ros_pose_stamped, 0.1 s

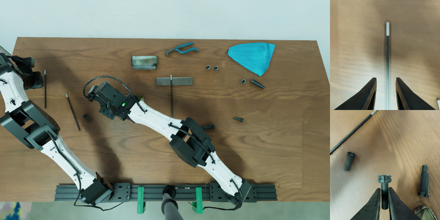R 354 276 80, 33 56 -76, 89 -44 6, 9. L 467 595 64, 40 11 -91, 20 -98 -3, 25. Camera 33 34 909, 34 -2 -94, 0 -100 2
right_pose: {position: {x: 0.3542, y: 0.2758, z: 0.0805}, orientation: {x: -0.792, y: -0.503, z: -0.307, w: 0.158}}
right_gripper: {position: 0.0089}
left_pose: {position: {x: 0.4665, y: 0.5946, z: 0.0641}, orientation: {x: -0.972, y: -0.095, z: -0.212, w: 0.036}}
left_gripper: {position: 0.0253}

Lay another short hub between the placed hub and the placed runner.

right_pose: {position: {x: 0.3648, y: 0.2972, z: 0.0829}, orientation: {x: -0.820, y: -0.439, z: -0.329, w: 0.163}}
right_gripper: {position: 0.0000}
left_pose: {position: {x: 0.4665, y: 0.5944, z: 0.0641}, orientation: {x: -0.972, y: -0.095, z: -0.212, w: 0.036}}
left_gripper: {position: 0.0259}
